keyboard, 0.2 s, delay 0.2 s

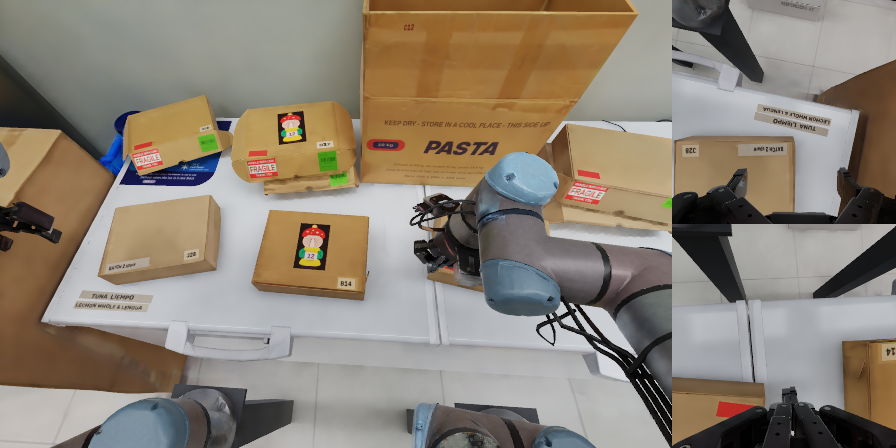R 181 611 243, -14 99 2, -98 -14 14, 0. L -600 496 258, 1 100 1, -99 1 -14, 87. Camera 750, -3 87 50, 100 4 0

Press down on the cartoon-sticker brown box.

R> a10 f7 w1 x1
